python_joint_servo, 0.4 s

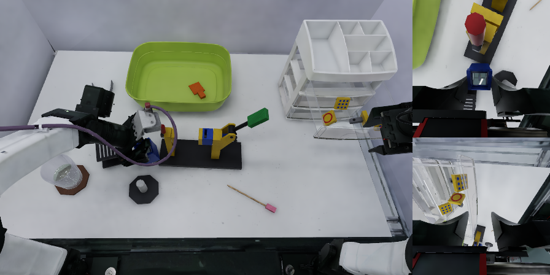R joints -24 86 81 -67 8 64, 285 -427 191, 23 -25 -94, -97 -3 -22, 60. L joints -12 92 55 -29 36 51, 309 164 72, 20 -64 -74, -95 -32 2, 54. Camera -3 6 704, 49 -3 -87, -1 -100 3
right.servo_j([-0.417, 1.494, 1.410, -1.174, 0.135, 1.112])
right.gripper.move(0.060)
left.servo_j([-0.210, 1.607, 0.952, -0.505, 0.632, 0.899])
left.gripper.move(0.054)

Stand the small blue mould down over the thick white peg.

left.servo_j([-0.350, 1.533, 1.141, -0.823, 0.337, 0.706])
left.gripper.move(0.013)
